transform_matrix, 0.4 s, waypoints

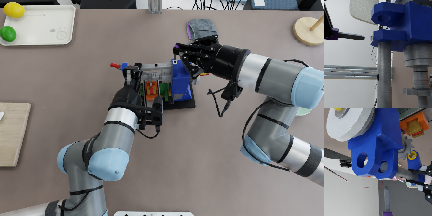R 542 -68 314, 51 79 -34, -84 54 2, 13. L 531 45 231, 93 -16 -32, -33 -3 -94, 20. Camera 211 -16 774, 34 -2 -94, 0 -100 1
right matrix: -0.198 -0.839 0.507 0.542 -0.278 0.544 0.792 -0.068 -0.940 0.016 -0.341 0.314; gripper: 0.013
left matrix: -0.139 -0.326 0.935 0.531 -0.987 -0.027 -0.156 0.045 0.076 -0.945 -0.318 0.231; gripper: 0.020

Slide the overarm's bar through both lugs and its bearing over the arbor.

right matrix: -0.198 -0.839 0.507 0.542 -0.278 0.544 0.792 -0.068 -0.940 0.016 -0.340 0.314; gripper: 0.000
left matrix: -0.140 -0.327 0.935 0.531 -0.987 -0.026 -0.156 0.032 0.075 -0.945 -0.320 0.231; gripper: 0.000
